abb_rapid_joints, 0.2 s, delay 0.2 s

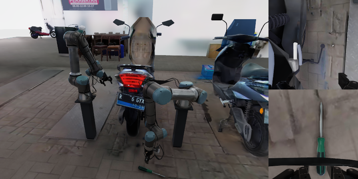R joints 215 -15 112 -185 -94 49, -355 -183 132, 8 2 -100, -97 24 -7, 40. L joints 55 -85 153 -178 -102 -38, 346 342 531, 16 -37 -92, 0 93 -37, 88. Camera -1287 -178 1261, 90 11 -43, 12 -99 0
T_ROB_R: MoveAbsJ [215.0,-15.2,112.0,-185.3,-94.4,49.0], vmax, fine, tool0;
T_ROB_R: g_MoveTo 40.0;
T_ROB_L: MoveAbsJ [55.4,-85.4,152.8,-177.9,-102.5,-38.5], vmax, fine, tool0;
T_ROB_L: g_MoveTo 87.6;

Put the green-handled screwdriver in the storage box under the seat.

T_ROB_R: MoveAbsJ [211.4,-4.2,101.8,-187.4,-90.0,44.9], vmax, fine, tool0;
T_ROB_R: g_MoveTo 87.6;
T_ROB_L: g_MoveTo 87.3;
